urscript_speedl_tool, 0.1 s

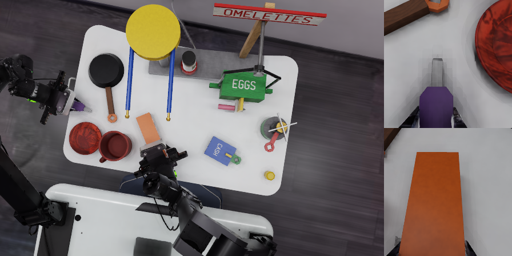R -122 968 -7, -33 58 74, 92 3 38, 46. L -384 981 124, 61 76 -23, -36 1 -93, 28. Camera 999, 0 100 5, 100 0 0

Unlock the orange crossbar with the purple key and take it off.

speedl(in_tool([-0.004, -0.002, -0.001, 0.00, 0.00, 0.00]), a=5) # right
rq_move(76) # right
speedl(in_tool([0.000, 0.000, 0.000, -0.01, 0.02, -0.05]), a=5) # left
rq_move(134) # left
